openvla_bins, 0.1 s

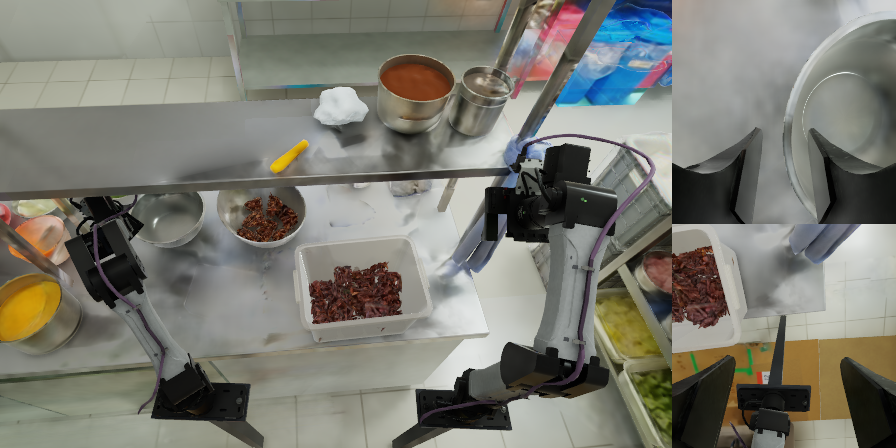R 348 23 801, -3 6 100, 100 4 2, 87. L -613 23 1166, -45 -7 89, 60 -76 24, 37. Camera 1117, 3 -56 -83

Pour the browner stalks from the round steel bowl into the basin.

128 128 128 128 128 128 255 130 131 124 128 128 128 111
